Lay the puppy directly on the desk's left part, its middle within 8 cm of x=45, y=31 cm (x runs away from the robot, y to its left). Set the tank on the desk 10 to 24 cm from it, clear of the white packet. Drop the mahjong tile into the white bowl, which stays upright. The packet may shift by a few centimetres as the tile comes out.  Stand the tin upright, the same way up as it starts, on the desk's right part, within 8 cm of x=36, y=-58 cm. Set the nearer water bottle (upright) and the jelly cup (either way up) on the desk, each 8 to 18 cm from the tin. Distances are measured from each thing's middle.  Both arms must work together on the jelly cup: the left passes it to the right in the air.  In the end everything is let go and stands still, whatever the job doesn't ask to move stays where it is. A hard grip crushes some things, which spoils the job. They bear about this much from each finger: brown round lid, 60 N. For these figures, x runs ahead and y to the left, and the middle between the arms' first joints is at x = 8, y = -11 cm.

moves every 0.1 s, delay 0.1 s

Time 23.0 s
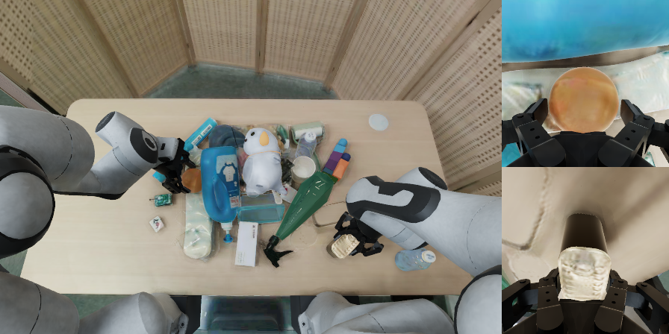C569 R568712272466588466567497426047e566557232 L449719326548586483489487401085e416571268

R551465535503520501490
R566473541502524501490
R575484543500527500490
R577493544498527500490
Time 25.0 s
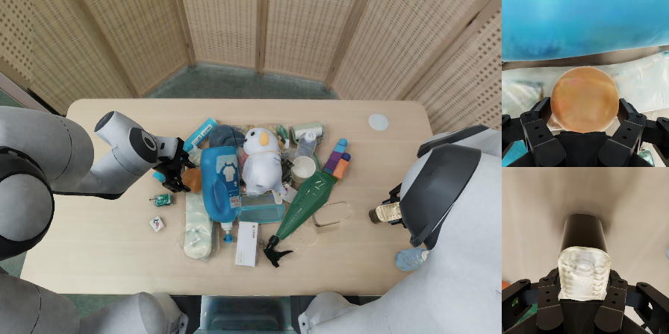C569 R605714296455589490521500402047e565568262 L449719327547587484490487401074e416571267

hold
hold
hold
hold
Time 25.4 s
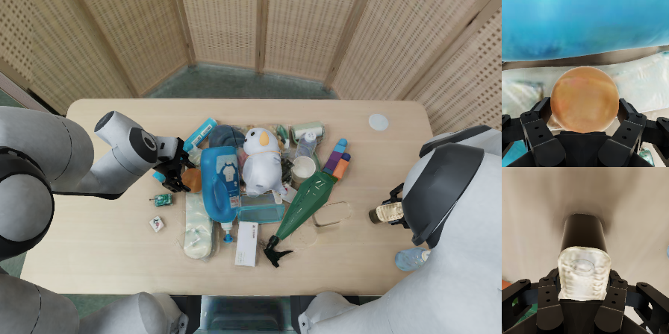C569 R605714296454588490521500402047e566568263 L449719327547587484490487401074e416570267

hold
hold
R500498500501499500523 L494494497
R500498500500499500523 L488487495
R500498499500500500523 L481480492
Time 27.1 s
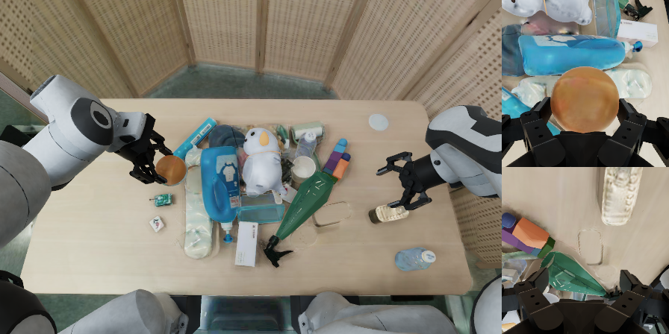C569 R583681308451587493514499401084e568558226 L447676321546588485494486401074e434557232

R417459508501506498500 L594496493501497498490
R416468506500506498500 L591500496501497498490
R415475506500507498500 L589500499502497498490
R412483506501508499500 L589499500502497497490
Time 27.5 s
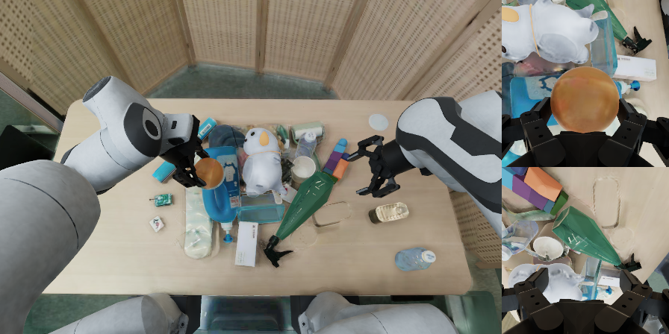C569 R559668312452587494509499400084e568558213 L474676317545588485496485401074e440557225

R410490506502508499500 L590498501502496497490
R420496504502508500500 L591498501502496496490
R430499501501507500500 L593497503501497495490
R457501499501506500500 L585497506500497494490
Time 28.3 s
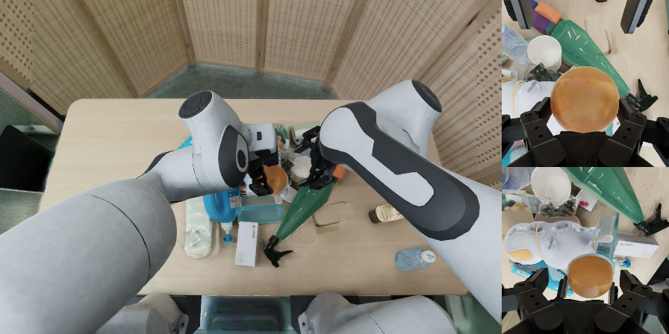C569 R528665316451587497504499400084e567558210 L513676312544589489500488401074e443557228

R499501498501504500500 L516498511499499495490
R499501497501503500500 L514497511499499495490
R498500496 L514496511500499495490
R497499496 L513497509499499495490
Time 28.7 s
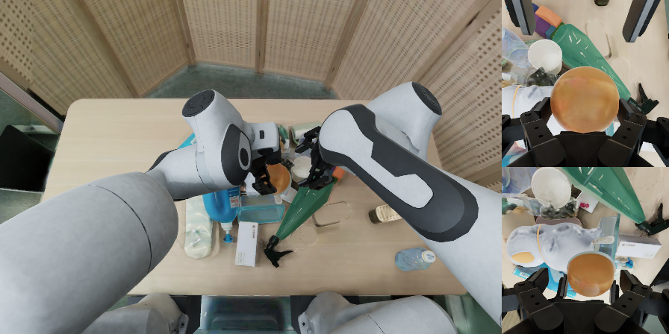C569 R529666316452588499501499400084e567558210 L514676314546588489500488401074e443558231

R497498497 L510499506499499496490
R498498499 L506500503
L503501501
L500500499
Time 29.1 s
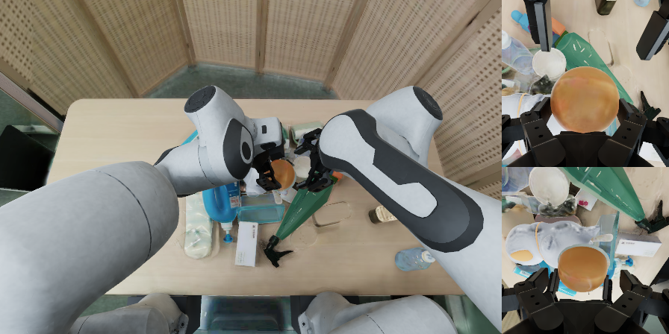C569 R528665315451587500500500400084e568558208 L517676316549587488501486401074e442558234

R501502501 L499499498
R501502501 L498498498
R501502501 L498499498
R501502501 L498499498
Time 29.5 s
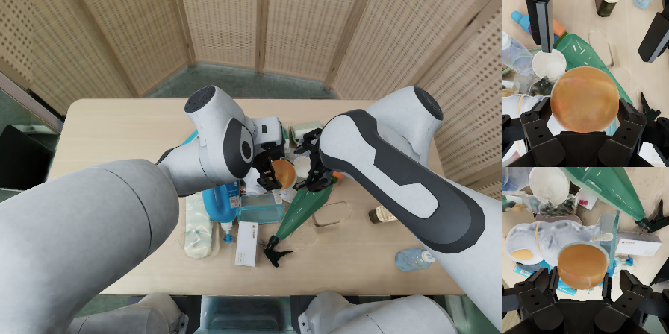C569 R528665315451587500500500400084e568558208 L517676316549586488501486401074e442558235

R501502501 L498499498
R501502501 L498499498
R501502501 L498499498
R501502501 L497499499
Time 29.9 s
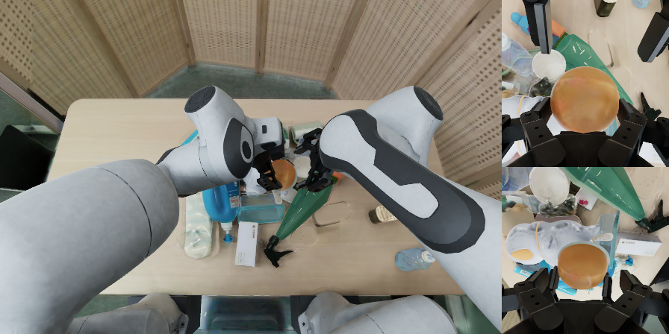C569 R528665315451587500500500400084e568558208 L517676316549586488501486401074e442558235

R501502501 L497499499
R501502501 L497500498
R501502501 L498500498
R501501501 L498501497
L499501498
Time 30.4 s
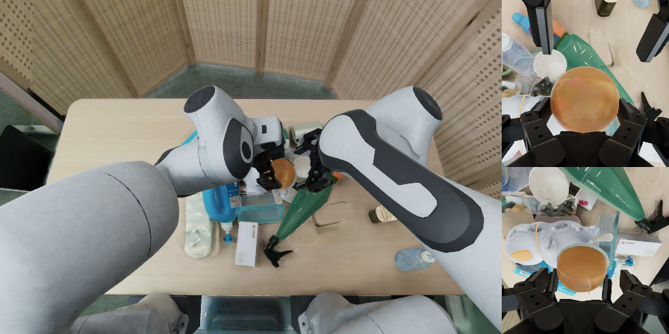C569 R528666315451587499500500400084e568558208 L517675316549587489501487401074e442558234

hold
hold
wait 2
R496508502
R491517502
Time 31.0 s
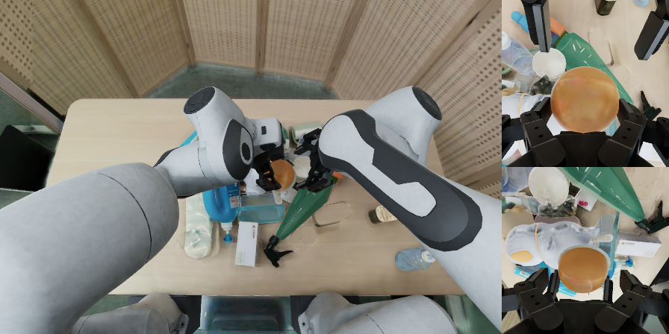C569 R528666315451587500500500400084e567558209 L517675315549587489501487401074e442558233

R487524502
R484528500
R483528499
R484527498
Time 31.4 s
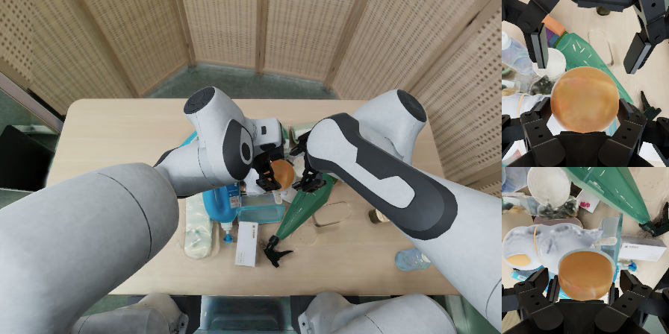C569 R524672316454589499501499400084e566557214 L517675315549587489501487401074e442558233

R489518498
R493510498501501503500
R496504498501501503500
R497500498502501504500
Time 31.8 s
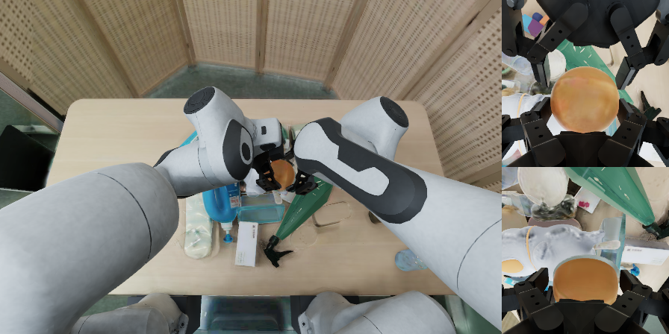C569 R522677316454589498501499400084e564557218 L517675315549587489501487401074e442558233

R497499497501501504500
R497499497501501504500
R498500496
R499500497
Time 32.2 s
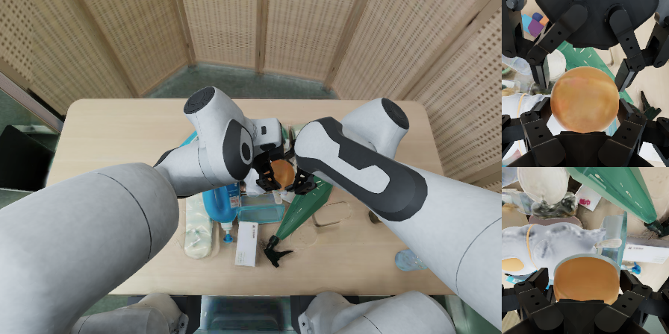C569 R522677316452588499500499400084e564557219 L517675315549587489501487401074e442558233

R500500497501500501460
R500500498501500500460
R500499499501500500460
R500499499501500500460
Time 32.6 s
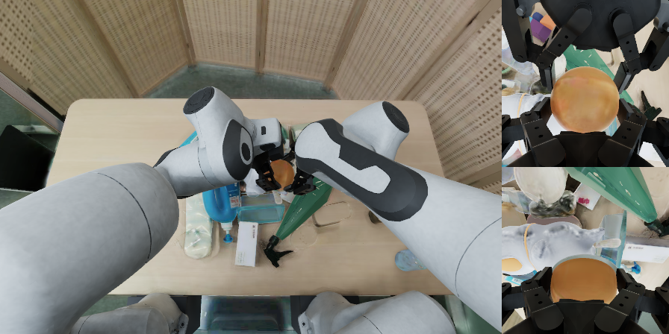C569 R521678315452588499500499400075e564557218 L516676315549587489501487401074e442558233

R500499500501500500460
R500499500501500500460
L500499500500500500514
L500499500500500500511
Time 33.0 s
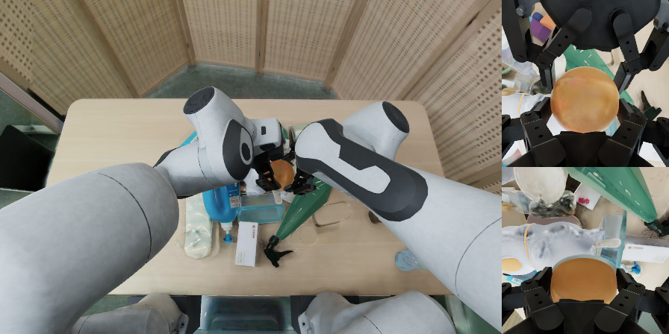C569 R521678315452588499500500400075e564557218 L516676315549587489501487401074e442558233

L500499500500500500511
L499499500500500500507
R512499501 L491487502
R525500504 L483475504
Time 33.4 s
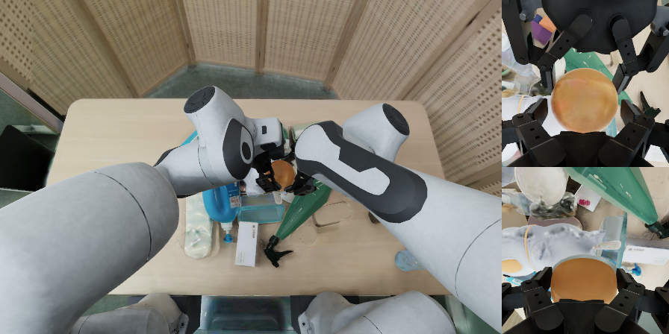C569 R522678315452588500501501400075e565557218 L517675315549586488500486401085e442558232

R550502509 L468466504501502501467
R571505511 L455462503502503502467
R586507513 L436481496505510503469
R594509515497499499490 L421502489507515505484
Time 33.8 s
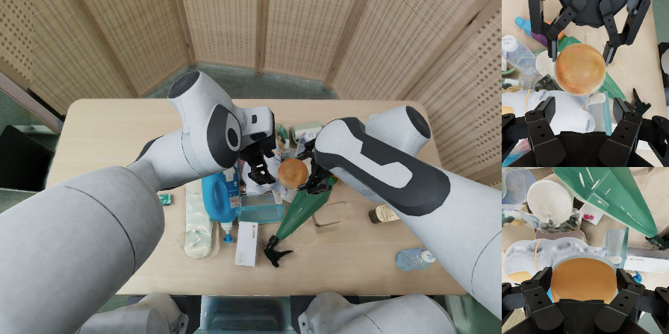C569 R537679317450586504499504400075e566557219 L509664316550585486497486401053e442557225

R596511518496498498490 L409523481507520507500
R596514520495498497490 L403535476506522508500
R597516520494497496490 L403538474506523508500
R598518520493497495490 L404536474506523508500
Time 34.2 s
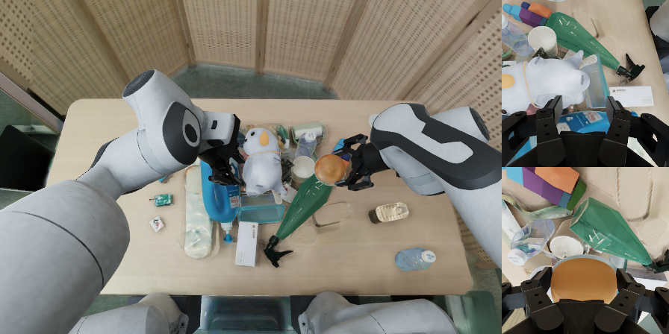C569 R564680321448585507497507400075e566557225 L485669312545588483479492403052e441557219

R597523519493496495490 L405536474507524508500
R596528519493497496490 L407536473507524508500
R590540519493497497490 L409539472506524507500
R585552518493498498490 L410542472506524507500
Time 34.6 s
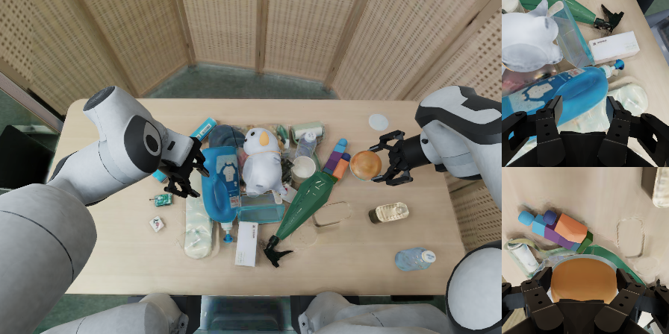C569 R590684325450586507498507400075e565560243 L459679307538590479458496409052e439557219

R574569516492498498490 L412546473507524508500
R563581514492497499490 L415551473507524508500
R546585511493497499490 L422559473506525507500
R532583509493497500490 L428566473505526507500
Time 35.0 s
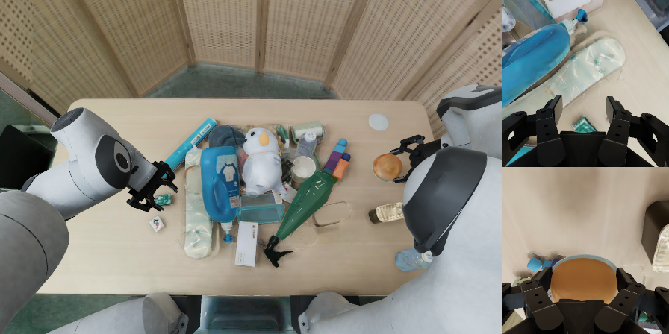C569 R609703328452588505498505400075e567571266 L435690300528594480440501420052e436556223

R521566507494497501490 L447569477504524506500
R515548507496498500490 L464570480503523505500
R511530507497499500490 L481552487501517503500
R509519507 L490534492500512502500
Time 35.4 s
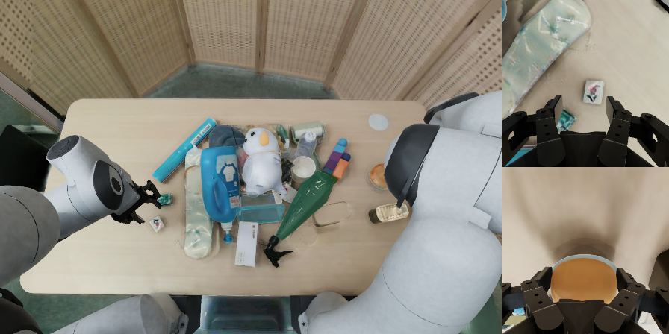C569 R613720328452588501500501400075e570582279 L422707294520596479426501433052e431557232

R507513505 L493518496500508502500
R506512504 L492509499501506502500
R506511502 L492505501501505503500
R506511502 L492505501501505503500
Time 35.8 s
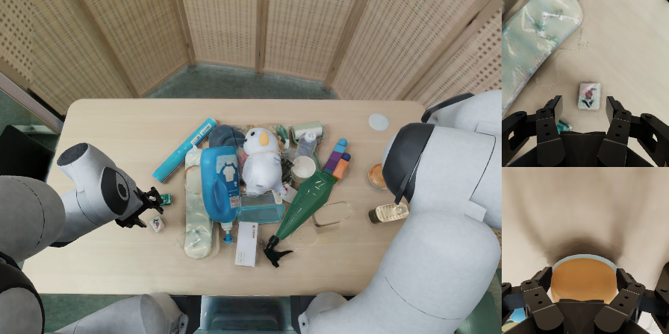C569 R613721329452588501500501400075e571583281 L422710293519596478424501435052e428557238

R506510501 L493505500501504502500
R506510502 L495505499
R506510502 L497505497
R506510502 L498504497
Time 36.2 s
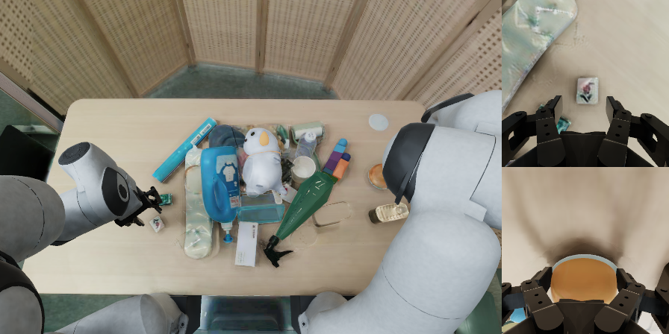C569 R613722330452588501500501400075e571584281 L421711294517596479422500438052e428558238

R506509501 L499503497
R504507500 L500501498
R501503500
hold
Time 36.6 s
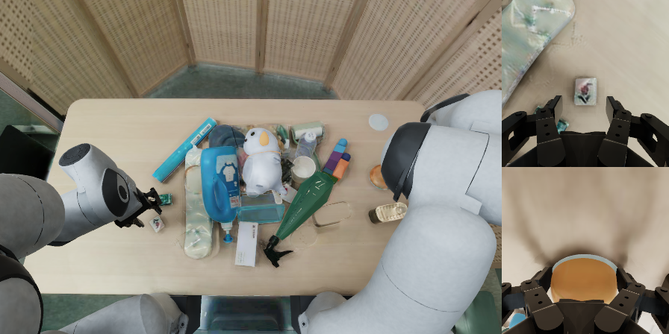C569 R615724330452588500500500400075e572586283 L420712293517596478422500438052e427558239

hold
R498500499
R498500499
R498500499
R498500499
R498500499
R499500499
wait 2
L501507498500501500500
L502515496500502500500
L504522494
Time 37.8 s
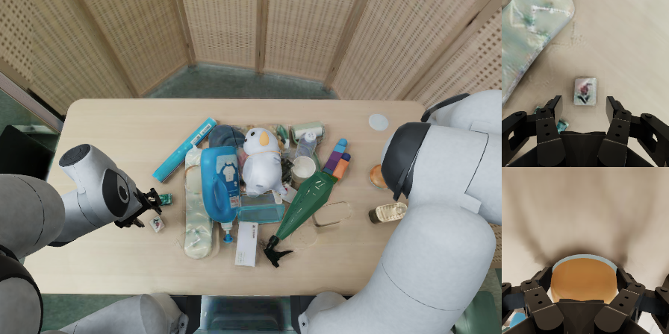C569 R615724330451587500500500400075e572587283 L420712293517596479421500438052e427558240

L505527494
L507529495
L508529496
L508522499
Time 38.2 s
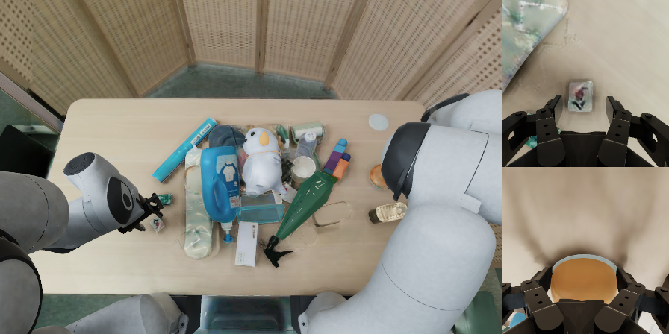C569 R615724330451587500500500400075e572587283 L420718291516597479421500439052e425559244

L507516500
L506510502
L505506504
L504504505
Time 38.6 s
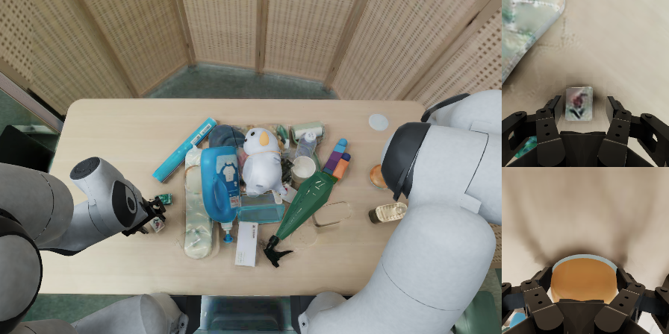C569 R615724330451587500500500400075e572587283 L421721289516596479421500439052e423560248

L504504505
L504503505499501499460
L503502505499501499460
L502501504499500500460
